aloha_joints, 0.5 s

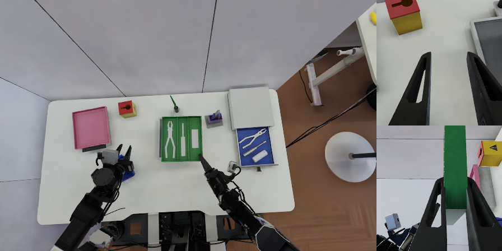R joints 42 93 -22 -74 -13 90, 317 -101 193, 88 47 0, 0 0 -100, 18. L joints -29 87 -69 10 16 -8, 366 186 220, 85 -17 -51, -19 -98 0, 33. Camera 286 -58 960, 20 0 -98, -5 -100 -1
[-0.503, 1.523, -1.199, 0.183, 0.280, -0.144, 0.33, 0.729, 1.623, -0.377, -1.286, -0.235, 1.565, 0.18]

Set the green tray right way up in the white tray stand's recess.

[-0.517, 1.529, -1.211, 0.186, 0.289, -0.150, 0.34, 0.730, 1.631, -0.374, -1.290, -0.234, 1.571, 0.00]
